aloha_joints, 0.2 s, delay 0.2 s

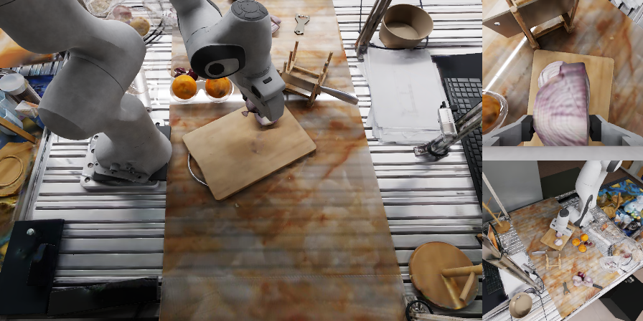R joints -22 -11 45 -171 6 164 26, 88 -309 132, -9 -6 -99, -81 -57 11, 58. Camera -375 -280 827, 40 1 -92, 0 -100 -1
[-0.387, -0.194, 0.779, -2.987, 0.112, 2.867, 0.450, 0.74]

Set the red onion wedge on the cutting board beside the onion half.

[-0.809, 0.136, 0.646, -2.869, -0.861, 2.948, 1.151, 0.72]
